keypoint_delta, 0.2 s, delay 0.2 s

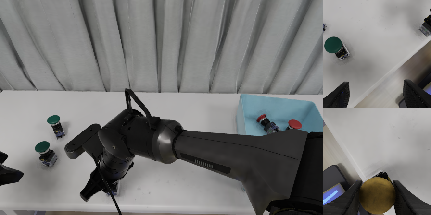R -118 463 279, -28 94 20, 57 0 82, 36. L -311 388 258, 33 85 40, 77 0 -64, 62. Camera 556, 0 66 75, 100 -1 0

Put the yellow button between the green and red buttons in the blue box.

R502489498520500531479500472 L500500500503500497497500503
